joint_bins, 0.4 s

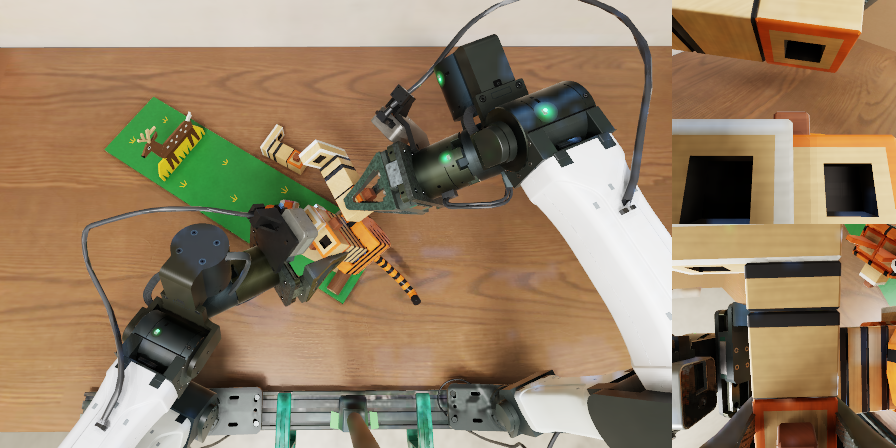R joints 24 94 94 -72 -51 15, 258 -1 305, -12 79 -60, 22 -57 -79, 31. L joints -26 49 28 1 33 4, 231 43 238, 48 -83 -30, -84 -53 12, 63. Camera 65 33 784, 33 -1 -95, -1 -100 0

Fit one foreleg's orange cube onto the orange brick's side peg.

129 127 125 131 128 130 0 122 131 132 130 120 125 63
